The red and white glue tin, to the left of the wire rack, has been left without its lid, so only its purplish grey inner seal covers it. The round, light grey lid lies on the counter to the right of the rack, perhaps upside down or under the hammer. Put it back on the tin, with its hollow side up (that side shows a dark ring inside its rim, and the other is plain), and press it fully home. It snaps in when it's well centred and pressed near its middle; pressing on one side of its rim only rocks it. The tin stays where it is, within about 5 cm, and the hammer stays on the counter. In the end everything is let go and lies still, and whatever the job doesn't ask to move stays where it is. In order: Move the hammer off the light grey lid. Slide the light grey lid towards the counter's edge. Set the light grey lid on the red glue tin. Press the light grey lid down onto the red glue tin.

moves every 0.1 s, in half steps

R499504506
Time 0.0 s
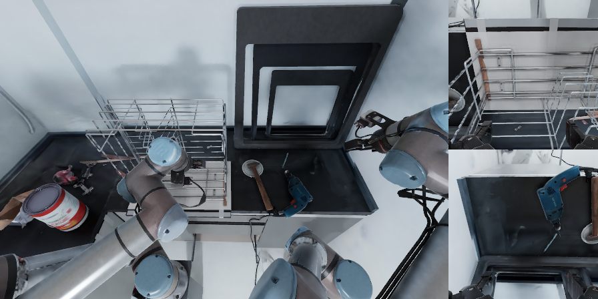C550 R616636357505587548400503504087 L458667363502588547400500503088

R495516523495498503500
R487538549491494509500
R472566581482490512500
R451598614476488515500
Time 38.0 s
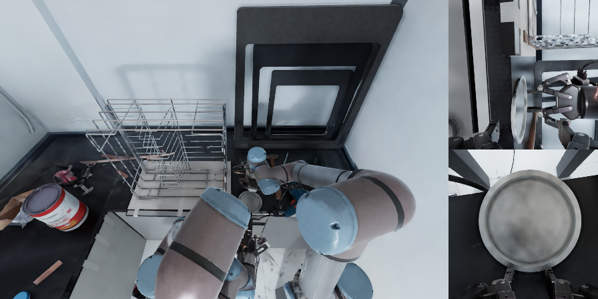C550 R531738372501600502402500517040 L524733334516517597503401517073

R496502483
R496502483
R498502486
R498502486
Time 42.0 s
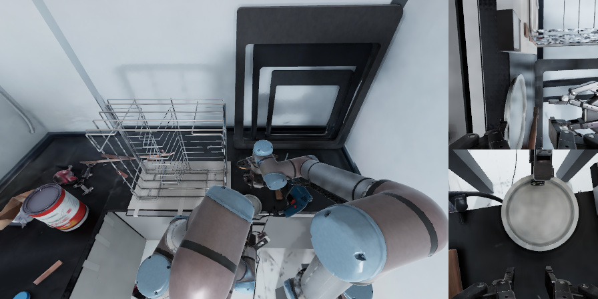C550 R536726370500600500402500518040 L526734340517518597503402517044

R528460504 L498498502500500502485
R530460504
R530460504 L498498502500500500480
R530460504500502500500 L498498502500500500480
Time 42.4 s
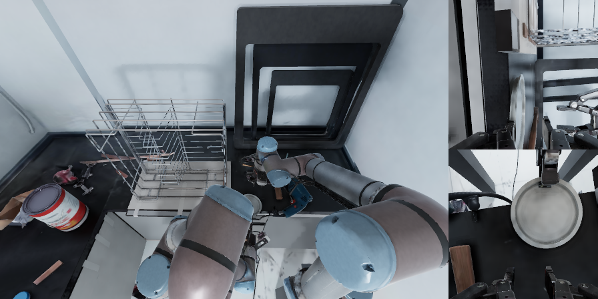C550 R539722370500600500402500518040 L526733340517518597503402517036

R530458504 L500498502500500500480
R529458506 L500496502
R529458506 L500496502500500500487
R529458506 L500496502
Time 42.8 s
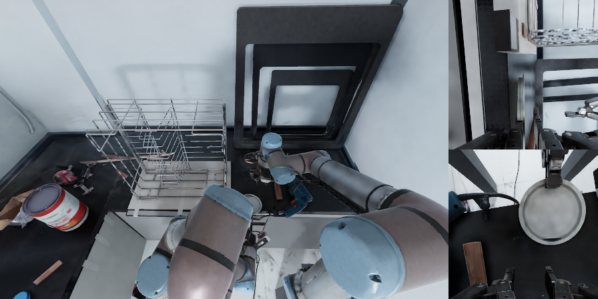C550 R543716371500600500402500519040 L526733340517518597503402517016

R530460504 L500496500500500500484
R530460504 L498496500500500500484
R530460504 L498498500500500500484
R530458504 L498498500
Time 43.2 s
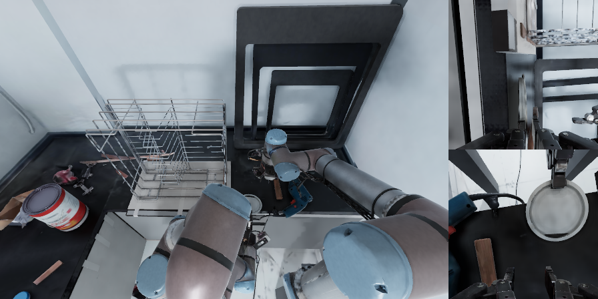C550 R547712371500600500402500519040 L526733340517518597503402517007

R530458504 L500498500500500500490
R528460504
R522468503
R520470503 L500498500
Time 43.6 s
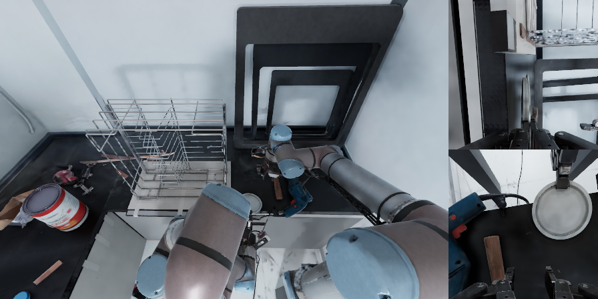C550 R550707371500600500402500519040 L526732340517518597503402517003

R520472503500502500500 L500498500
R520474505 L500496500
R520474505
R518476505
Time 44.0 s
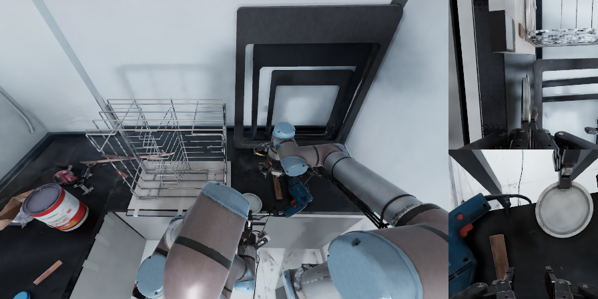C550 R553704372500600499402500520040 L526732340517518597503402517003

R516478504 L500496500
R514480502
R514480502
R512482502
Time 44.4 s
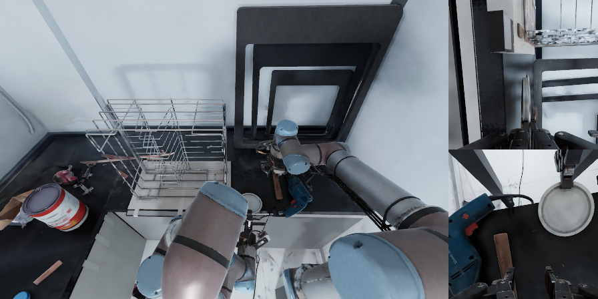C550 R554702372500600499402500520040 L526732340517518597503402517003

R512484504 L500498500
R508486503
R514480504 L498484498
R520472503 L499470494
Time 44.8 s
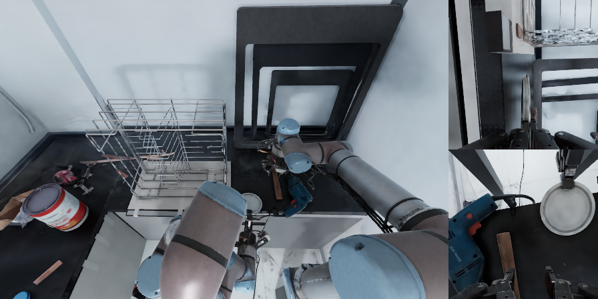C550 R556700372500600499402500520040 L525731340517518597503402517003

R518476503 L499470494
R514480502 L499478494
R508488503 L501486496
R504492503 L500494498
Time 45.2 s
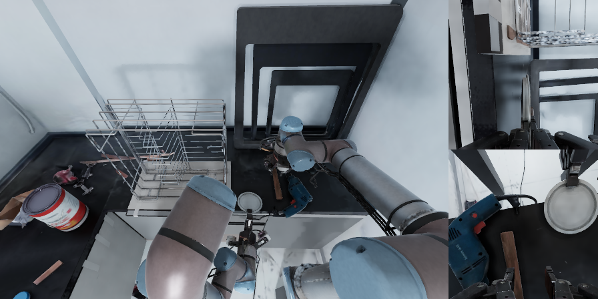C550 R558698372500600499402500520040 L525728340517518597503402517003

R502496502
hold
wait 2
L501484492490500501498
L500468484479500503498
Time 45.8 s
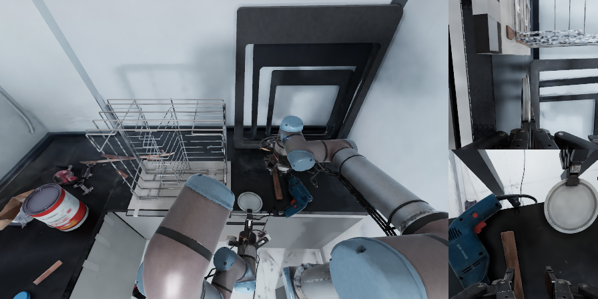C550 R558697372500600499402500520040 L525727340517519597503402518003

L494446475465498505498
L486432468452496507498
L472428468443494506498
L462430468436492507498
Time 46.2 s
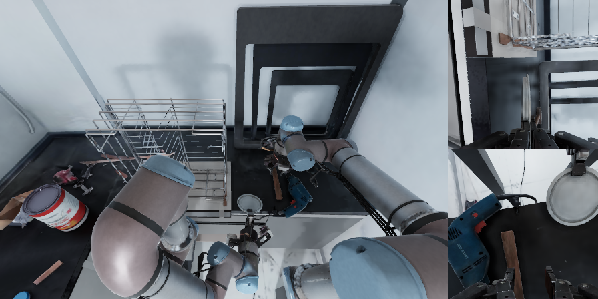C550 R558697372500600500402500520040 L524720336514536592505407536003

L452434471434490507498
L445436472432490506498
L441438471432490506498
L437438473432490506498
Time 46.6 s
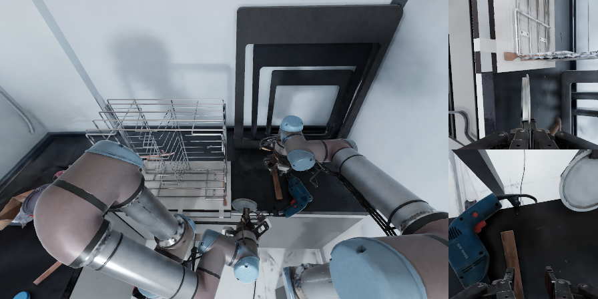C550 R558697372500600500402500520040 L518712333509560579505420560003

L429432474433488504498
L419428474433486504498
L400418476435484503498
L384410477435482501498
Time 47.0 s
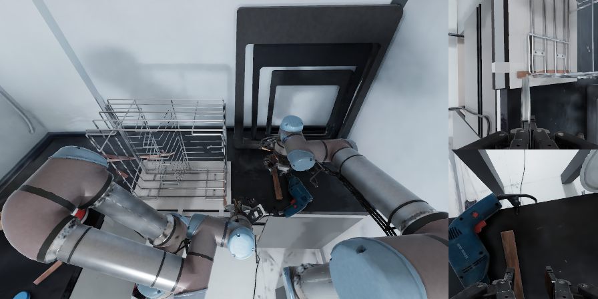C550 R558697372500600500402500520040 L508704330503580560502440580003

L366402479437480499498
L351398481440478497498
L383420487456482498498
L376418488460482496498
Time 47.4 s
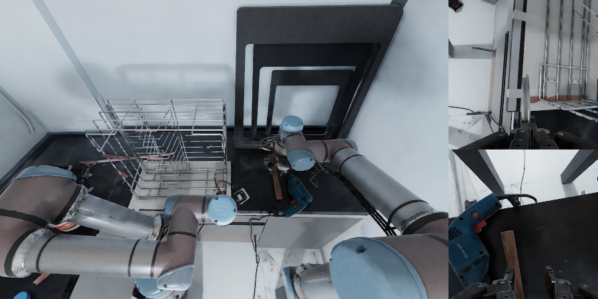C550 R558697372500600500402500520040 L492693328499592539495461592003

L370416489462482495498
L356410491462480495498
L342402491462478495498
L376424492472482496498
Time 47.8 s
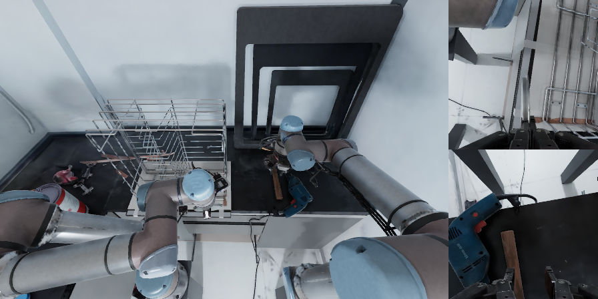C550 R558697372500600500402500520040 L476682327498597524487476596003

L374420492474482496498
L370418491476482497498
L356410491478482499498
L344402492478480499498
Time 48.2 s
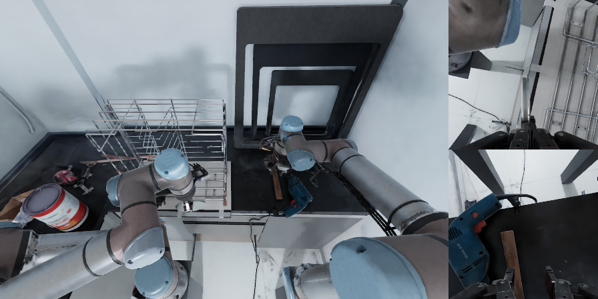C550 R558697372500600500402500520040 L460672326498599514479486597003

L378424492484484498498
L374422494488484498498
L370420493490484499498
L355410495494484499498
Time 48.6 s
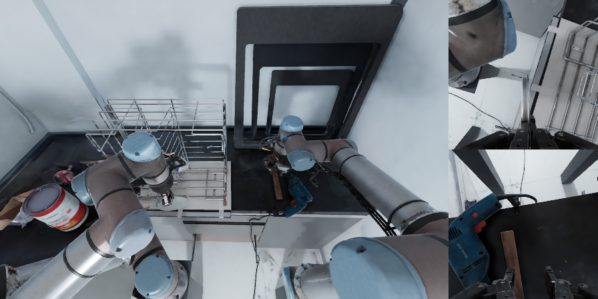C550 R558697372500600500402500520040 L444662326498600508472492596003

L343402494498482502498
L378424494500486502498
L374422494502486502498
L369420495504486503498
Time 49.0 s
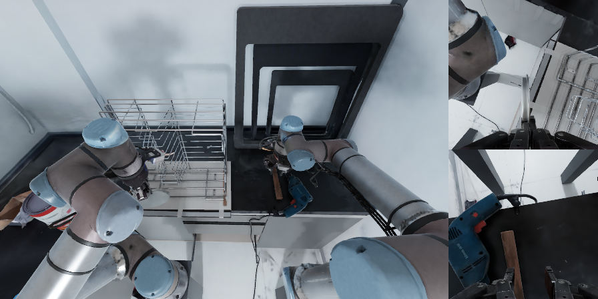C550 R558697372500600500402500520040 L428652325497600507466492594003

L355410495504484503498
L341402495506484503498
L375424496504488503498
L371422496504486503498
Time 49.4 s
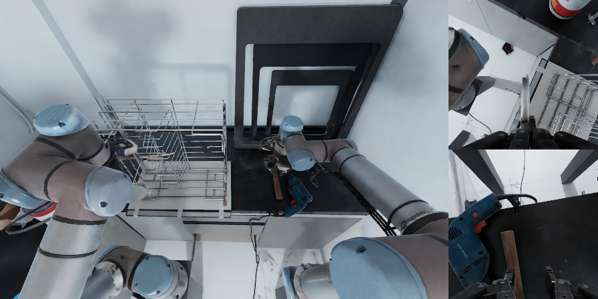C550 R558697372500600500402500520040 L412642325496600509461490592003

L367420495504486503498
L355412495504484503498
L341404497506484503498
L375424498504488501498
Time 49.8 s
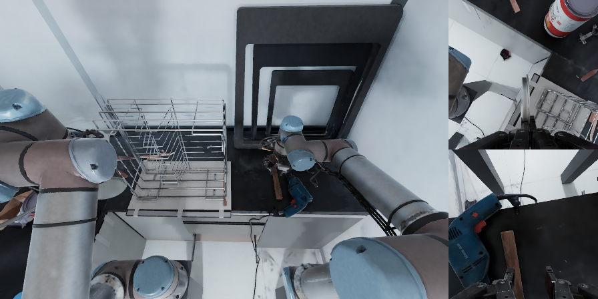C550 R558697372500600500402500520040 L394631325494599510455488589003

L383430497504488501498
L391434496504488501498
L417450498504492501498
L442466498502494500498
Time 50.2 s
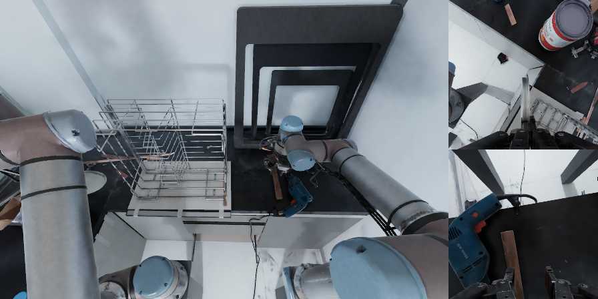C550 R558697372500600500402500520040 L382623324493599512451487586003

L466480499
L482490499
L492496501
L496498501
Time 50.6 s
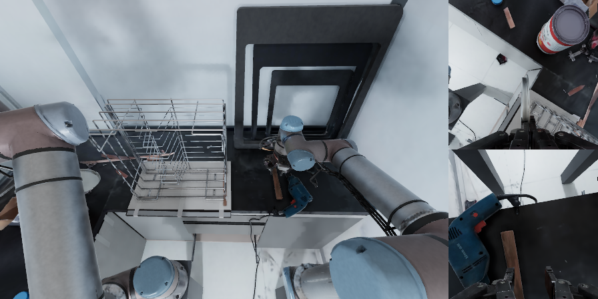C550 R558697372500600500402500520040 L379622324493599512450486586003

hold
L493504505
L477512517504498501498
L453524534508496501498
L422540551514494502498
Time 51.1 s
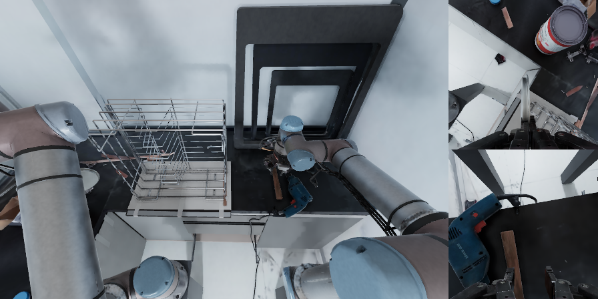C550 R558697372500600500402500520040 L376622326493599513450485585003

L386556562518492505498
L351572563521490507498
L320586557525488510498
L294596541527488512498
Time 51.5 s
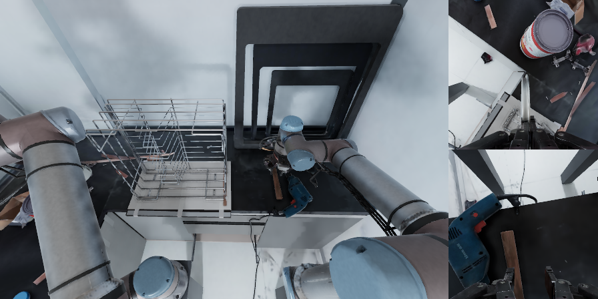C550 R558697372500600500402500520040 L360630334490597522447476582003

L277604516528488516498
L271610491526488518498
L277610464523488522498
L292604444521488521498
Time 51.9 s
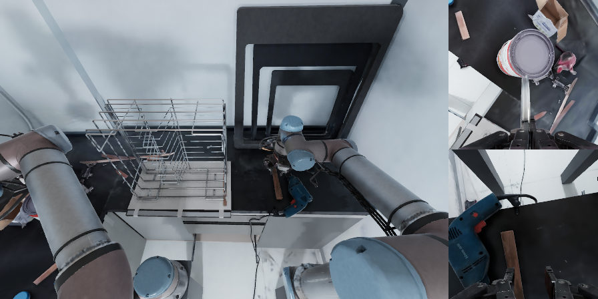C550 R558697372500600500402500520040 L334642335482593532445464575003

L318594431517490521498
L350578432514490518498
L391560442510494516498
L431540460505496511498
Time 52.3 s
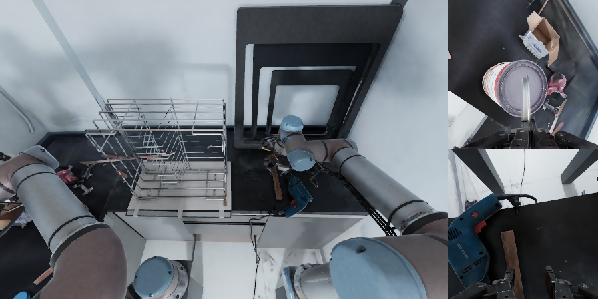C550 R558697372500600500402500520040 L315652327473589537446455571003

L459524474503498507498
L480514487
L489508492
L494506497
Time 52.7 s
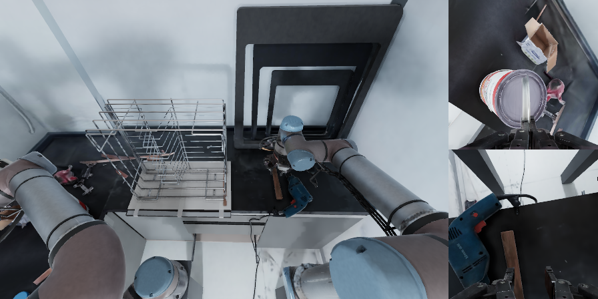C550 R558697372500600500402500520040 L311654325471588537446453570003

L496504497
L498504498
L498504498
L498504498
L498504500
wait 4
L498510500507500505498
L496518501515500510498
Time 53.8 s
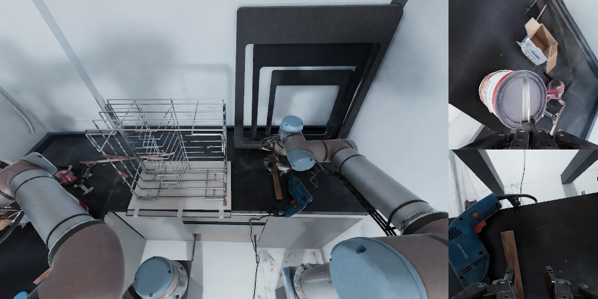C550 R558697372500600500402500520040 L311655325471588538446452570003

L493526505524500518498
L491532507531500525498
L491530507531500525498
L489532506534498527498
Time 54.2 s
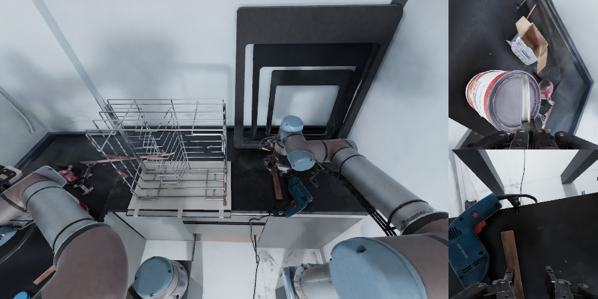C550 R558697372500600500402500520040 L309659326464580547451440564003

L489534506536498527498
L491532505533498525498
L491536505535500525498
L491536505536500527498
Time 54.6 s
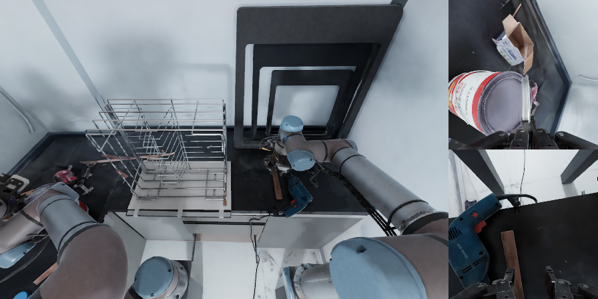C550 R558697372500600500402500520040 L308663327455568558458427554003

L491534505533500525498
L491536505534500527498
L493536505534500527498
L493534505533500525498
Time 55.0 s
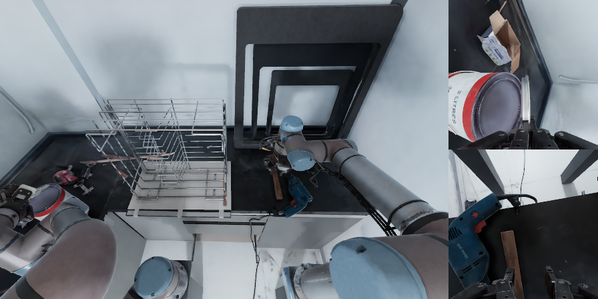C550 R558697372500600500402500520040 L307667328448554567467416542003

L497536504533500525498
L502538500533500525498
L504540499531500525498
L506532499525500520498
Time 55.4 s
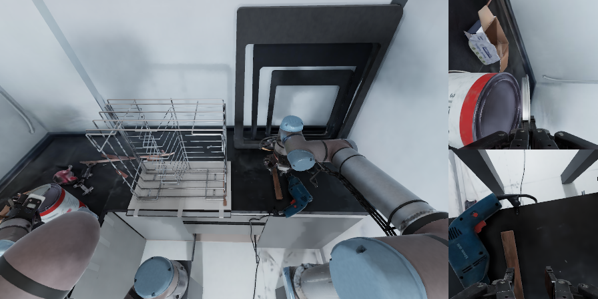C550 R558697372500600500402500520040 L306672328443538573476408530003

L506530499524500518498
L508528499522500517498
L508528499522500517498
L507528497520500515498
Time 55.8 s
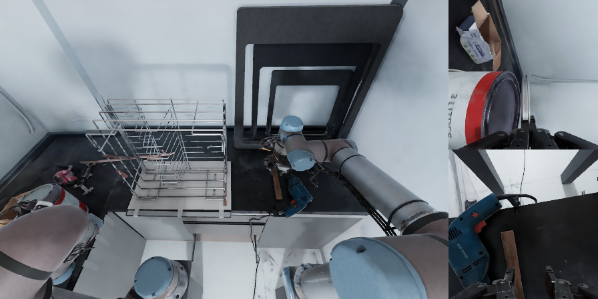C550 R558697372500600500402500520040 L307675328441527576483404521003

L507524497518500513498
L507524497516500512498
L506522499516500512498
L504520499515500510498
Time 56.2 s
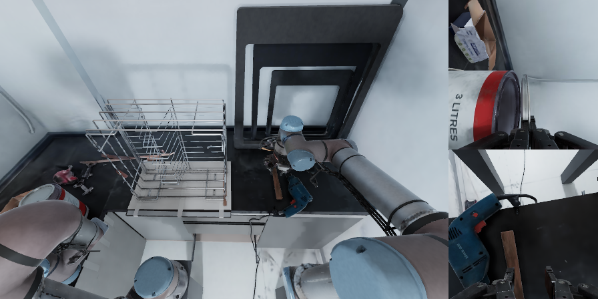C550 R558697372500600500402500520040 L308678328440518578489402514003

L504516499513500510498
L502514498509500505498
L502514500506500503498
L500512500
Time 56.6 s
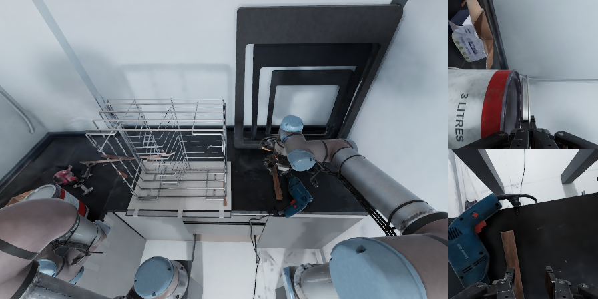C550 R558697372500600500402500520040 L308680328439513578492401510003

L500510500
L500510500
L498510500
L498512500
